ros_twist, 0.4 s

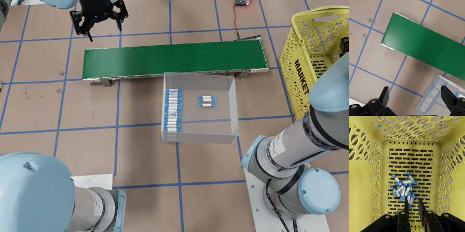R 442 -607 221, 0 -1 -100, 6 -100 1, 21. L 477 199 342, -1 5 -100, 43 -90 -5, 89. Camera -38 20 897, 39 -2 -92, -6 -100 -1

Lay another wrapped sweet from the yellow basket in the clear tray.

right_twist: {linear: {x: 0.011, y: -0.023, z: -0.099}, angular: {x: -0.01, y: 0.02, z: 0.95}}
right_gripper: {position: 0.021}
left_twist: {linear: {x: 0.000, y: 0.000, z: 0.000}, angular: {x: 0.00, y: 0.00, z: 0.00}}
left_gripper: {position: 0.089}
